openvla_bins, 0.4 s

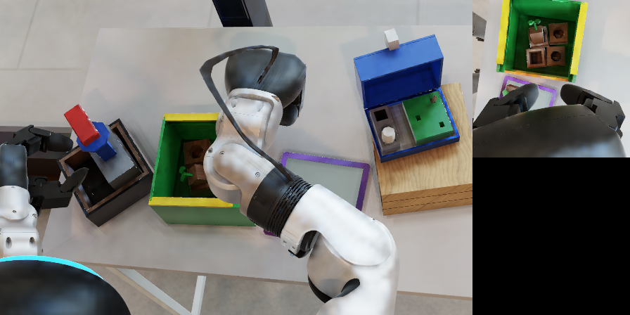R 16 -51 834, -10 45 89, -2 -89 45, 26, tips -20 70 129, -21 101 123, -51 43 53. L -216 2 916, 79 -26 56, -53 -74 40, 36, tips 20 57 127, 17 96 125, 47 33 51. Camera 854, -23 -41 -88

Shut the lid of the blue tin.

156 111 114 131 123 138 82 128 128 128 128 128 128 128 128 128 128 128 128 128 128 128 107 128 128 128 128 128 128 128 128 128
